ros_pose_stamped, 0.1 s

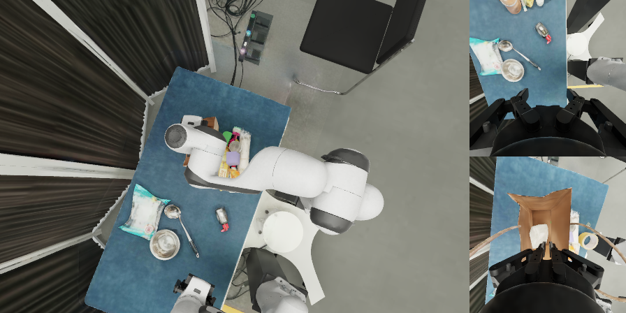R 541 -235 249, -8 -8 -99, -95 -28 10, 10. L 332 245 309, -1 1 -100, -100 3 1, 85. Camera 362 -160 1422, 3 -7 -100, -91 -40 0
right_pose: {position: {x: 0.5412, y: -0.2347, z: 0.2493}, orientation: {x: 0.801, y: -0.595, z: -0.008, w: 0.059}}
right_gripper: {position: 0.0105}
left_pose: {position: {x: 0.3321, y: 0.2454, z: 0.3094}, orientation: {x: 0.698, y: -0.716, z: -0.006, w: 0.002}}
left_gripper: {position: 0.0849}

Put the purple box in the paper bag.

right_pose: {position: {x: 0.4907, y: -0.2419, z: 0.3022}, orientation: {x: 0.809, y: -0.587, z: -0.036, w: 0.027}}
right_gripper: {position: 0.0505}
